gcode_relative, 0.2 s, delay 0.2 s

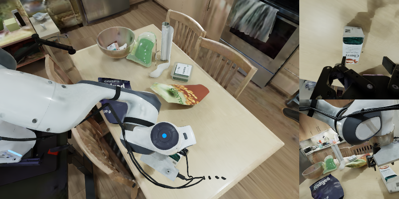R 671 -244 168, 23 23 -94, -66 75 2, 88. Camera 502 -491 915, 16 55 -82, 96 -28 0

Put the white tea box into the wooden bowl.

G91 G1 X0.9 Y0.8 Z-4.0 A0.0 B0.0 C0.0 S88.2
